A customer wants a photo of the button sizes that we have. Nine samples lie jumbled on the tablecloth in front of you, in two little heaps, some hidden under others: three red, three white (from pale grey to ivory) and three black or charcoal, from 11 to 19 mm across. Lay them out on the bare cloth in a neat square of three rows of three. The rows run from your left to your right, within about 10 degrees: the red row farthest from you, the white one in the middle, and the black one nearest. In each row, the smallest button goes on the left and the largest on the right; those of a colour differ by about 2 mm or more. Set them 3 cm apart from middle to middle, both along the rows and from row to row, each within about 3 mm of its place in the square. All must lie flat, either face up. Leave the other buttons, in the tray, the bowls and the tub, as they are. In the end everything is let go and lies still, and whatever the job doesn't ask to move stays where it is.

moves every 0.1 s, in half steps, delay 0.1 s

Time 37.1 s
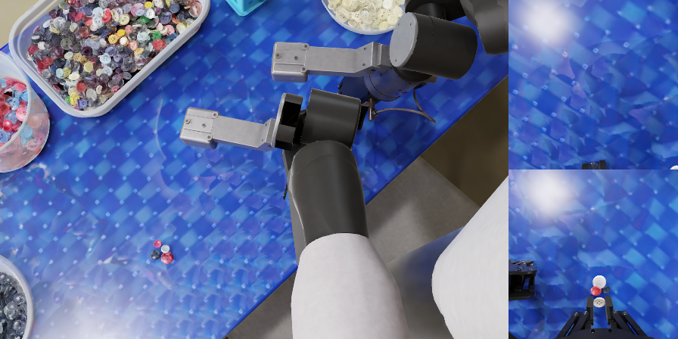C577 R527738326474597504513499599014e613632331 L513743300501600499521501598014e520639232

hold
L500500503500500500490
L501500501
L506500500500500500504
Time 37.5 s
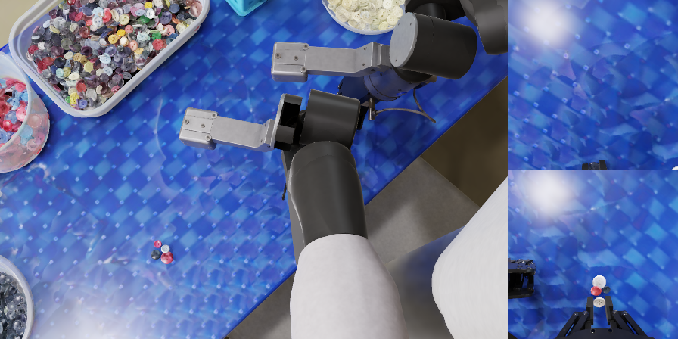C577 R527738326474597504513499599014e613632331 L513743300501600499521501598014e520639232

L506500500
L504500499500500500490
Le493500498
L503500500500502500504
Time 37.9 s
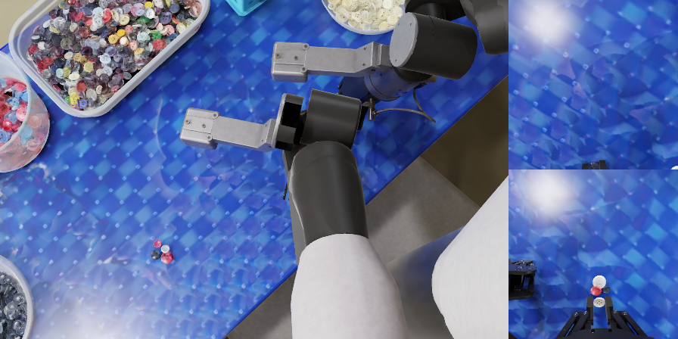C577 R527738326474597504513499599014e613632331 L514743300501600499520501598014e520639232

hold
L497500500500500500490
hold
L500500500500500500504
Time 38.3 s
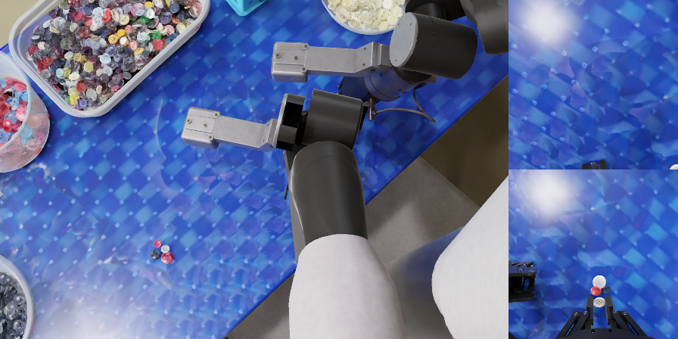C577 R527738326474597504513499599014e613632331 L514743300501600499521501598014e519639232

hold
L500500500500500500514
L500500500500500500508
L500500500500500500505
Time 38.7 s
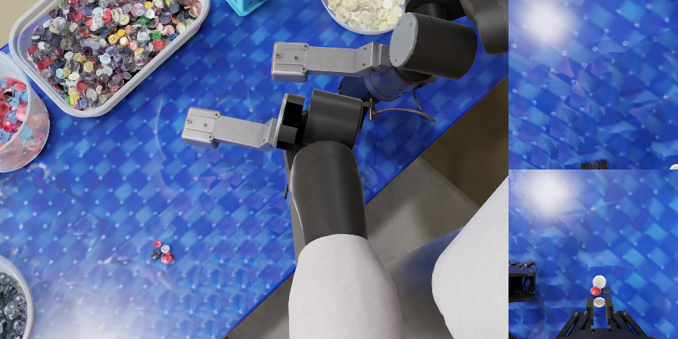C577 R527738326474597504513499599014e613632331 L514743300501600499521501598023e519639232

hold
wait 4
L500492500
L500486500
L492482494500506500500
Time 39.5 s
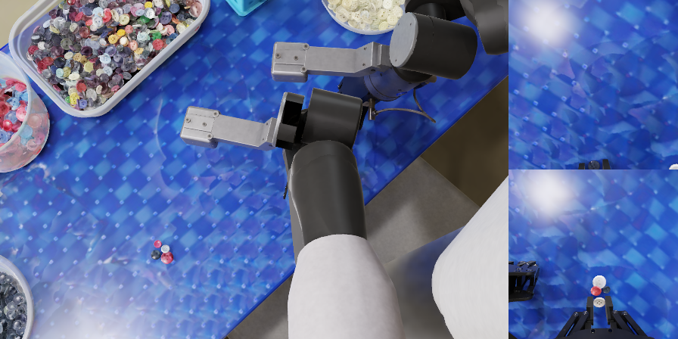C577 R527738326474597504513499599014e613632331 L513741301500600499521501598022e518639231

L482484487500512500500
L457488478500522500494e450500471
L438490470500530500494e434496466
R490500490497508497490 L406492463501540504500
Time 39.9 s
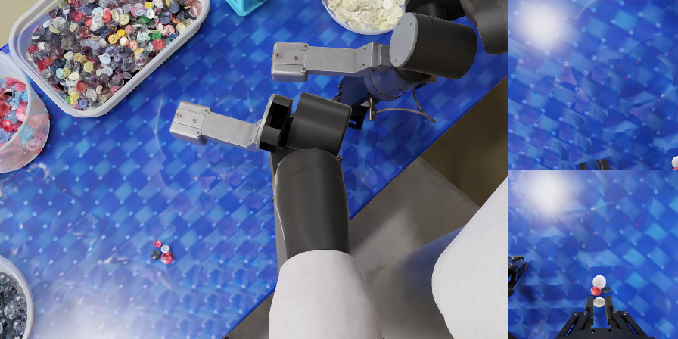C577 R527738326474597504513499599014e612632330 L508739297502600499532501595019e513639227

R481498480496518493490 L402492461501544501500
R456498454493534490490 L393494455500548503500
R442498437490548487490 L389496457500550503500
R430496415486556486490 L389498454500548503500
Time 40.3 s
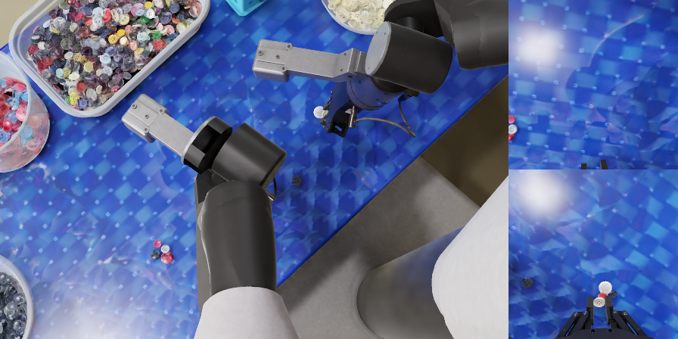C577 R523737322482598507530499595014e606636321 L490738289501600499561500579017e498636219

R425496411485560484490 L391500455500546503500
R425506411485558484490 L403502457499542501500
R430516418486556486490 L415504460497536503500
R446520441490540490490e406484480 L438504473497526503500
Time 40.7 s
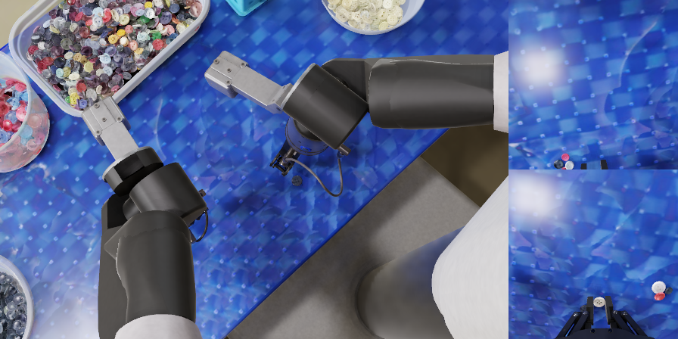C577 R510738307496600504566500575014e587640300 L471738281501600500583500556017e483629215

R460520455493526493490e429486527 L459506481499516501500
R482518493502510496490 L482504493500508500500
R491512508 L492502494
R497506503
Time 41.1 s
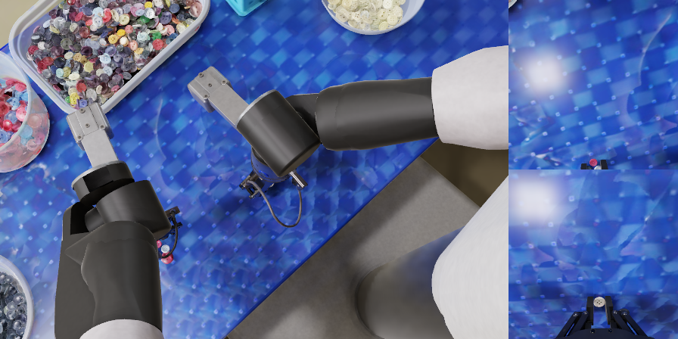C577 R504742300500600500578500563014e574637300 L464739278500600499588501547017e478625215

Re494498511
R496500498e496498510
R498502507
R500502506
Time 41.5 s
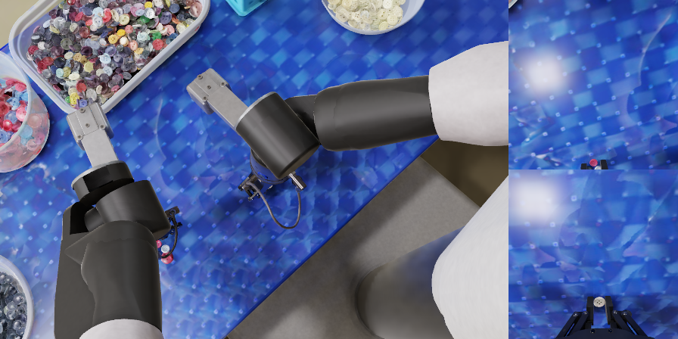C577 R503743299500600499578500563014e574637302 L464739278500600499588501547017e478625215

hold
hold
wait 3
R500500500500500500514 L500506500
R501500499499500499510 L499514499
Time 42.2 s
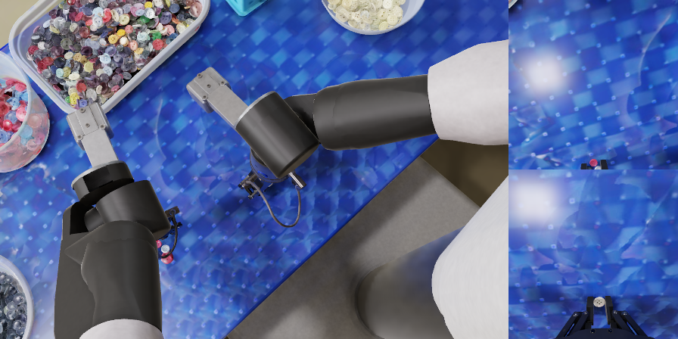C577 R503743300500600500578500563015e573637302 L463740278500600499588501547017e478625216

R500500500499500499507 L500514500
L501512501
R499492499e504500521 L503510503
R500484497e508502526 L503510503
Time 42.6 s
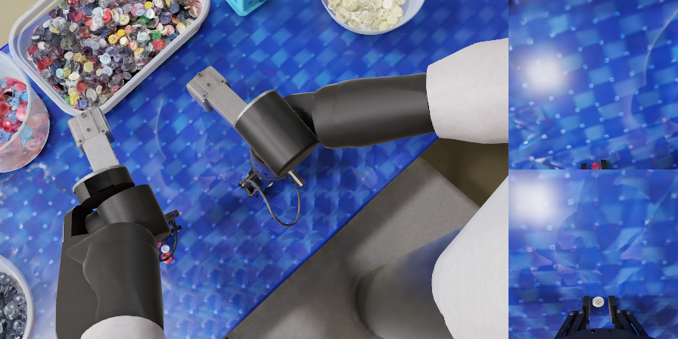C577 R504742298501600498578501562023e574637303 L463742277500600499588501547017e478626217

R508480520 L503506503
R516478526 L500504503
R537484542500496500500 L500504503
R551488556 L500504503
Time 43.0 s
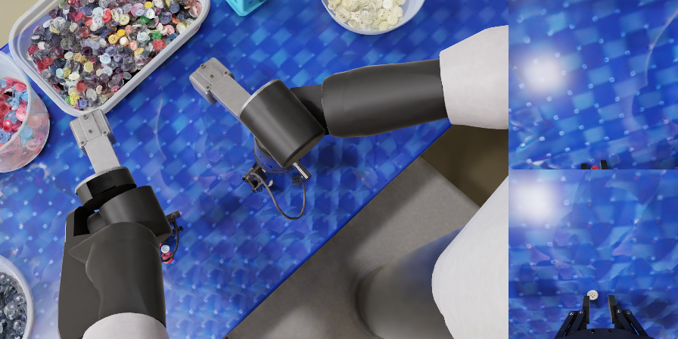C577 R506738303500600499577501564023e580638308 L463743277500600499588501547017e478626218

R565494571503496500500e568504554 L503502503500500500495
R569496575501494499500e570498555 L501504501
R568502576501494499500 L503504500500500500492e491494505
R559504568500496500500 L500502500500500500494e490494504
